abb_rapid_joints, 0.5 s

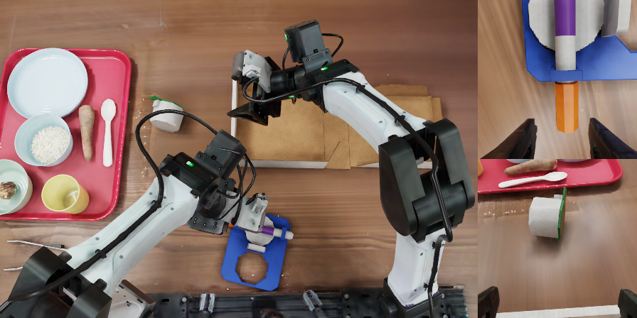R joints 22 120 84 -19 -49 -44, 415 46 126, 8 84 -54, 99 -12 -4, 79. L joints -38 86 50 -52 11 69, 181 79 82, -7 -19 -98, -96 27 2, 36. Camera 45 44 905, 29 0 -96, -2 -100 -1
T_ROB_R: MoveAbsJ [22.1,119.9,84.2,-18.7,-48.7,-44.4], vmax, fine, tool0;
T_ROB_R: g_MoveTo 79.0;
T_ROB_L: MoveAbsJ [-37.8,85.7,50.5,-52.1,10.9,69.3], vmax, fine, tool0;
T_ROB_L: g_MoveTo 35.7;

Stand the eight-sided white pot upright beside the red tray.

T_ROB_R: MoveAbsJ [22.1,120.3,84.7,-19.2,-53.7,-49.6], vmax, fine, tool0;
T_ROB_L: MoveAbsJ [-23.4,89.7,60.3,-62.7,0.6,51.8], vmax, fine, tool0;
T_ROB_L: g_MoveTo 36.4;
